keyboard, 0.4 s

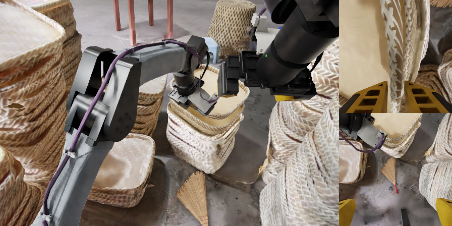R 172 236 323, 2 89 46, 100 0 -5, 93. L 84 444 546, 22 91 36, -63 41 -66, 15. Camera 786, 2 67 74, 100 -4 0

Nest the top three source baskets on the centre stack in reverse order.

L> f4 x4
